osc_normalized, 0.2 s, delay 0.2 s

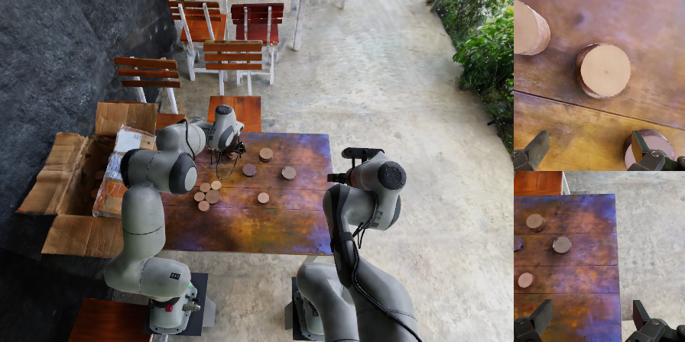R 350 -345 385, 46 -1 -89, 0 -100 1, 88. L 624 107 61, -2 -4 -100, 27 -96 3, 88. Camera -149 -35 1277, 50 1 -86, 4 -100 1

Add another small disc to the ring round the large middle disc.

[0.000, 0.000, 0.000, 0.000, 0.000, 0.000, -1.00, 0.034, -0.015, -0.002, -0.003, 0.007, 0.012, -1.00]
